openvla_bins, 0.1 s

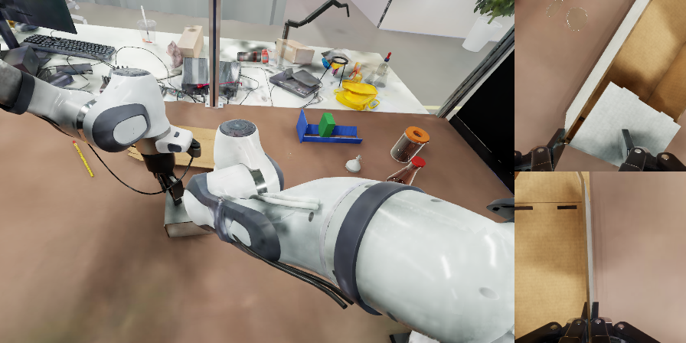R -83 148 732, -13 66 74, 14 75 -65, 4. L -245 69 728, 1 76 65, 68 48 -56, 63. Camera 717, 13 -63 -76

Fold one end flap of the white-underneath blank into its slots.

128 128 128 128 128 128 0 128 128 128 129 125 126 179
